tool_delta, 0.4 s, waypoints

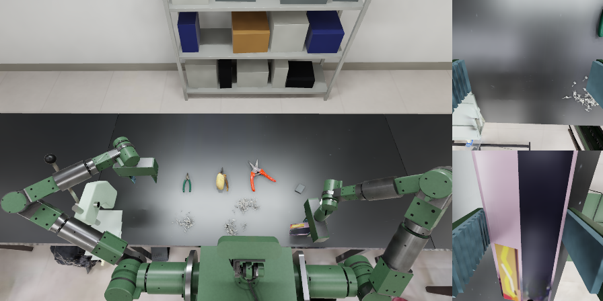R 327 1141 310, -1 100 1, 9 1 -100, 52. L -373 1024 489, -1 100 0, 100 1 2, 86. Camera 1206, -2 85 52, 100 2 0

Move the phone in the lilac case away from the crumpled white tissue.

R488507543500501499459 L500500500500500500500
